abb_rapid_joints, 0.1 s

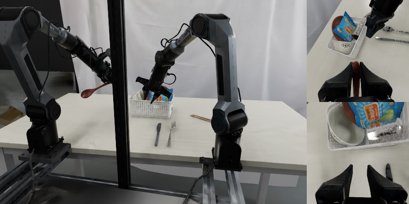R joints 43 102 -64 4 26 50, 318 -5 117, 36 35 -87, -12 -90 -41, 29. L joints -8 75 -45 -48 41 97, 298 143 197, 43 -54 -72, -90 -35 -27, 12. Camera -616 -167 413, 94 14 -31, 15 -99 0
T_ROB_R: MoveAbsJ [43.4,102.4,-64.2,4.2,26.4,49.9], vmax, fine, tool0;
T_ROB_R: g_MoveTo 29.0;
T_ROB_L: MoveAbsJ [-7.9,74.8,-44.9,-48.1,40.6,97.2], vmax, fine, tool0;
T_ROB_L: g_MoveTo 11.9;

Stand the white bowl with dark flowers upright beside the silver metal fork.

T_ROB_R: MoveAbsJ [36.7,109.0,-75.5,24.5,25.1,33.1], vmax, fine, tool0;
T_ROB_R: g_MoveTo 29.3;
T_ROB_L: MoveAbsJ [-7.5,75.1,-44.8,-48.9,40.4,97.6], vmax, fine, tool0;
T_ROB_L: g_MoveTo 0.0;
